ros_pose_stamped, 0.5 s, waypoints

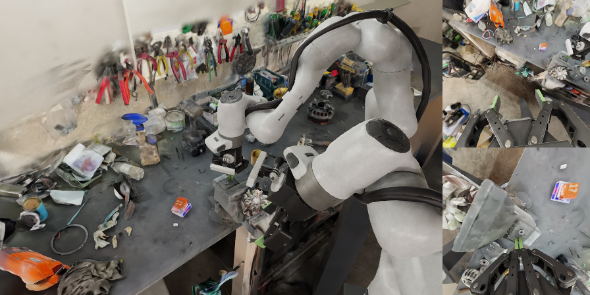R 511 -46 124, -2 -1 -100, 100 5 -3, 4. L 346 356 397, 48 -2 -88, -2 -100 2, 88. Camera 324 808 997, 20 -74 -64, -96 -27 1
right_pose: {position: {x: 0.5105, y: -0.0458, z: 0.1242}, orientation: {x: -0.691, y: -0.723, z: 0.013, w: 0.004}}
right_gripper: {position: 0.0036}
left_pose: {position: {x: 0.3464, y: 0.3558, z: 0.3974}, orientation: {x: 0.969, y: -0.008, z: 0.248, w: 0.010}}
left_gripper: {position: 0.0875}

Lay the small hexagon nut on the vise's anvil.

right_pose: {position: {x: 0.5182, y: -0.0447, z: 0.1255}, orientation: {x: -0.676, y: -0.706, z: 0.154, w: 0.144}}
right_gripper: {position: 0.0000}
left_gripper: {position: 0.0876}
